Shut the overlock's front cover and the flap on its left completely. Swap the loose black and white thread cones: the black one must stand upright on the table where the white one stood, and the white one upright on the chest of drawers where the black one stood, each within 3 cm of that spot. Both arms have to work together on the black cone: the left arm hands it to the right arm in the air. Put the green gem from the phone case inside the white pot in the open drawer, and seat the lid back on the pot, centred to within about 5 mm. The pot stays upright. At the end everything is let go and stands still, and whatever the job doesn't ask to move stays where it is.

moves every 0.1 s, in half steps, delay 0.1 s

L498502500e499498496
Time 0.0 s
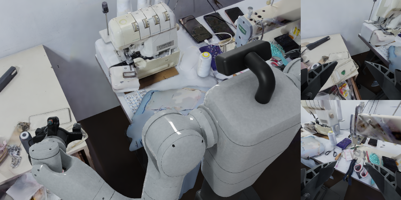C554 R618762480441557556568499573079e638740370 L425766417497559581600497506079e493751328

L494508501502502502500e495492487
L489516502501502506500e490484473
L485526501501502506500e486476460
L482532500503500507500e480468453
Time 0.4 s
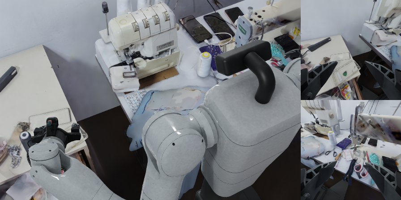C554 R618762480441557556568499573079e638740370 L423767417495557582600500506079e492749324

L476538497505496505500e477460446
L473542492505494503500e473452445
L467546484504488501500e471448446
L460550477504482499500e470444450
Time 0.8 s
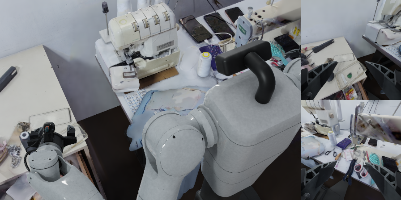C554 R618762480441557556568499573079e638740370 L416772418489551585599504510079e487741314

L454554465503478497500e469442456
L451558454501472494500e467442462
L446556447499470494500e470446469
L451556442495472495500e472452477
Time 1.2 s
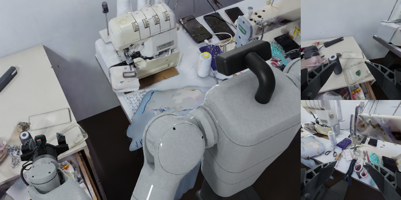C554 R618762480441557556568499573079e638740370 L406780412474547584596502528079e481730306

L455548443495474497500e477460483
L468538452495480497500e482470488
L481526467497488497500e489482494
L493512486e495492497
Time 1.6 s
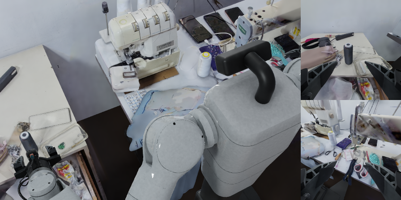C554 R618762480441557556568499573079e638740370 L397787402462549578590500544079e477723303

L499506496
hold
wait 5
L494512509
L487520520
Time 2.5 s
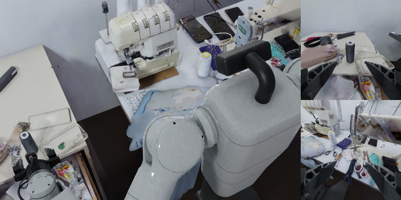C554 R618762480441557556568499573079e638740370 L396789401461550577589500545079e475722304

L473540547
L461556567
L462552569
L467540564
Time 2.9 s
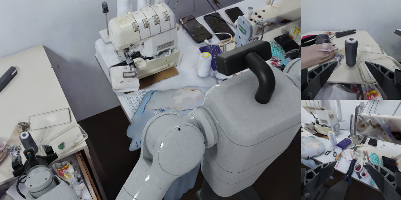C554 R618762480441557556568499573079e638740370 L391798410461550577589500545079e469728312

L477526550
L484518537
L494510519500500500460
L500502508500500500460
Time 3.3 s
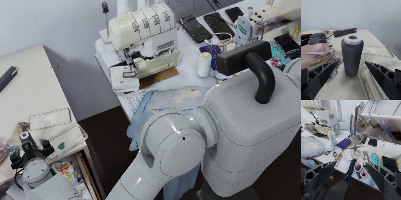C554 R618762480441557556568499573079e638740370 L386803418461550577589500545079e466733322

L502500502500500500460
L502500502500500500460
L502500502500500500461
L502500502500500500461
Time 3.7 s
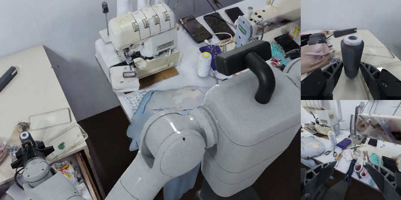C554 R618762480441557556568499573079e638740370 L386803419461550577589500545040e465733323

L502500502500500498461
L502486500
L502474500
L498442500
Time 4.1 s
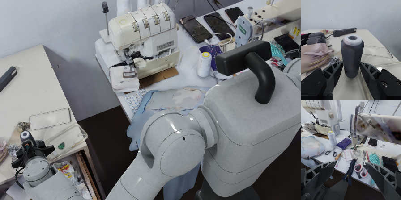C554 R618762480441557556568499573079e638740370 L387803419461551577589499545040e465733322

L496420499
L496428499
L498450500
L498476500
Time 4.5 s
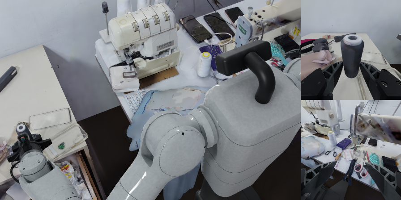C554 R618762480441557556568499573079e638740370 L387790419461551577589499545040e465728317

L498488502
L498496500
L498496500
L498496502
L498496502
L498496502
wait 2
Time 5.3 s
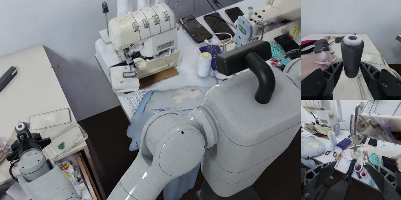C554 R618762480441557556568499573079e638740370 L387788419461551577589500545040e465727316

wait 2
L514496501500504500490
L526492502500508500490
L561484503500516500490
L587476507500522500490
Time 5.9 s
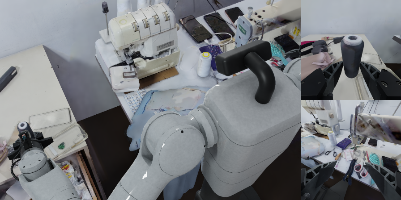C554 R618762480441557556568499573079e638740369 L390787419464550579591499542040e466725314

Re513488495 L611468508500530500490
Re514486493 L621466506500532500490
L626468511500534500490
L628470514500534500490
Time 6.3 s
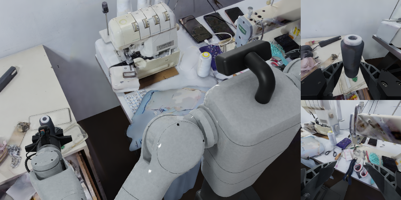C554 R618762480441558557568499573079e640739369 L412780422481550584597500522040e469720306

L627474520500532500490
L627476526500530500490
L628482532500528500490
L629486539500528500490
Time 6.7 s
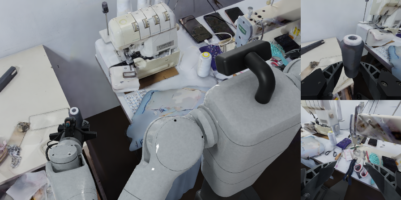C554 R618762480441557557568499573079e640739369 L437774427499550587600500501040e471716303

L628492541498528500490
Re509492496 L628494542498528498490
Re509490496 L629492545500528498490
L627492544500528500490
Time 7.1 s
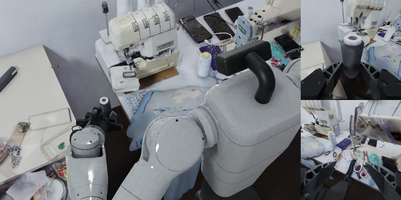C554 R618762481441557557568499573079e640738369 L459772434514550585599500484040e468715304

R485496495500496500500 L630492543500528500490
R469492491500490502500 L628492542500528498490
R441482481501480504500 L630494543500524498490
R420476474501472504500 L627494544500518500490
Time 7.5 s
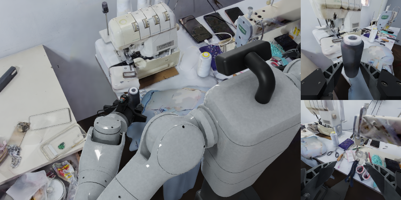C554 R614761479438557553564499576079e641738369 L487771444531551580593500464040e460718314

R406472471501468504494 L631492545502516498490
R404472471501468504494 L633492548503516497490
R402472470501468504494e532484523 L633494546503516497490
R403472468501468504500e534484530 L631494545502516498490
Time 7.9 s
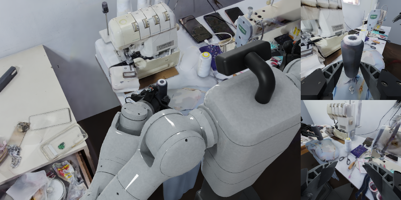C554 R595756474426554539546499589074e644737372 L512771453539551577589500454040e463733326

R405476465500468502500 L629496545500516498490
R405474467499468504500 L627498544500514498490
R404472469499468506495 L616498540500514498490
R408474470499470504495 L607500534500514498490
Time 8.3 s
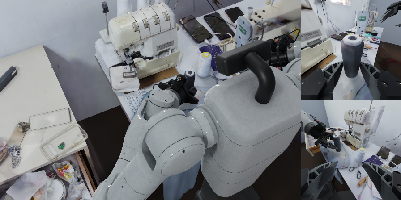C554 R576750467417552522525499597071e649736380 L536770461546550573584500446040e472747342

R429480476499478504500e521494554 L574500525500510500490
R451484483500484502500e518490541 L552502514
R477496491498492500500 L523502507
R493498496 L512502501
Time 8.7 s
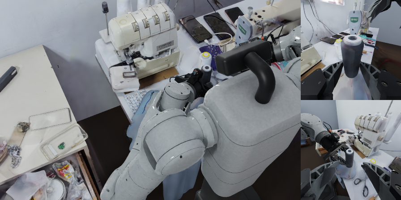C554 R564747463414550509511499599068e652736389 L549770466550550570581500442040e479752351

hold
hold
hold
hold
hold
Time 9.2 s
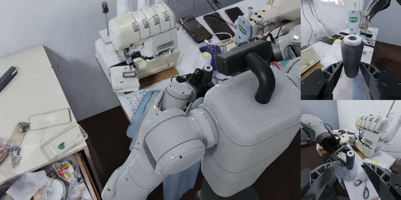C554 R563746463414550509510500600068e652736390 L550770466551550570581500442040e479752352

hold
R489508502
R479516504
R456530503
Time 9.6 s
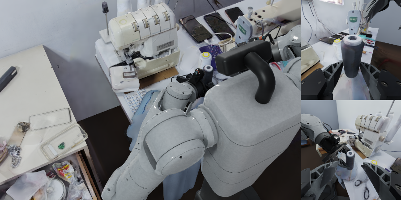C554 R562748463414550509510500599068e652736391 L550770466551550570581500441040e479752352

R439540505
R438536503
R446528502
R461520502
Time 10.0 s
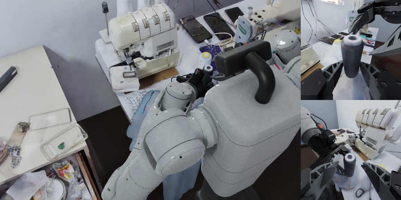C554 R553754464414550509511500599068e650738394 L550770466551550570581500441040e479752352

R469516501
R484508500500500502460
R494502501500500502460
R500500500500500500460
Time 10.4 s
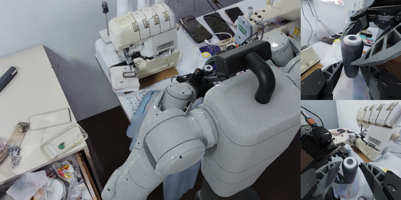C554 R547757464414550509510500599046e648741397 L550770466551550570581500441040e479752352

R500500500500500500464
R498500502502500500464
R500500502502500500464
hold
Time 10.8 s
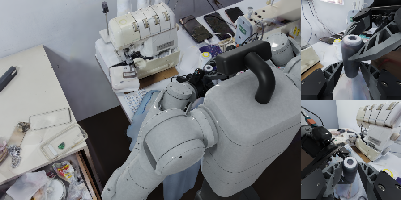C554 R547757464414550509510500599037e648741397 L550770466551550570581500442040e479752352

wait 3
L500500500500500500530
L500500500500500500530
L500500500500500500525
L500500500500500500506
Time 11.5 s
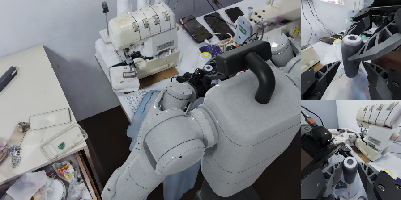C554 R547757465414550509510500599037e648741397 L550770466550550570581500442064e479752352

hold
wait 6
L492494490
L486488481
R512500503500502500490 L473480472
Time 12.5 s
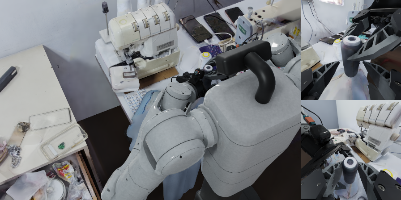C554 R547757465414550509510500599037e648741397 L550770465551550570581500441067e479752351

R525500506500504500490 L466474468500498500500
R559500511498510500490 L479482512505484497500
R584500517498514500490 L496492554507470495500
R610504522500520498490 L513500579508466493500
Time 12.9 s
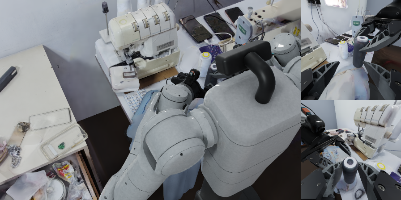C554 R555757466414550512514500599037e649739392 L545765465545548575585501448067e479751347

R623504525500522498490 L520506586508468493500e579530548
R618506524498520498490 L517508563505478495500e555518541
R607506524498518498490 L511506541502486498500
R575504514498514500490 L502504519500494500500
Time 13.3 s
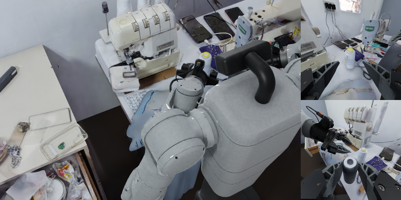C554 R577757471417550523527500596037e651735381 L547765479531543585594500466067e493757354

R549502509500510500490 L503502507
R520500502
R508500502
hold
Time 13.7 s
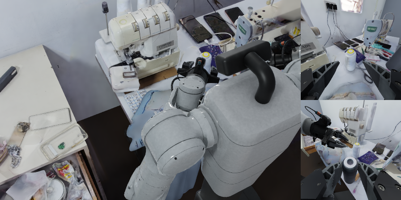C554 R585757473418550528532500595037e651733378 L548765481530542586594500467067e495757356

hold
L502508509496498501500
L506516518493498503500
L514528540491500504500
L520542558487500505500
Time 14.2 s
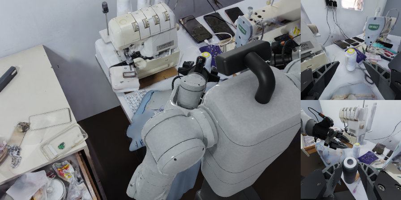C554 R585757473418550528532500595037e651733378 L548768483529546584595500468067e497758359

L520538558491500502500
L518528549
L513524536
L510516527
